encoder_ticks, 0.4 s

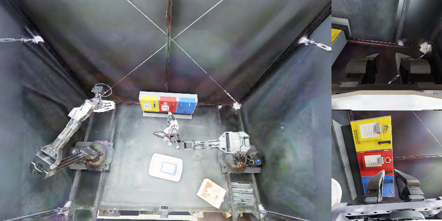R joints -4 19 18 -98 71 41, 238 -18 232, 96 27 -8, 9 -3 100, 28. L joints 63 -31 28 9 72 -34, 253 376 275, 38 -2 -92, -9 99 -6, 30. Camera -177 9 1139, 44 0 -90, 2 -100 1
1999,2263,2256,929,2857,2519,28,2768,1694,2369,2148,2865,1660,30

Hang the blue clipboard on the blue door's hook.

2109,2189,2286,1210,2973,2618,29,2768,1694,2369,2148,2865,1660,30
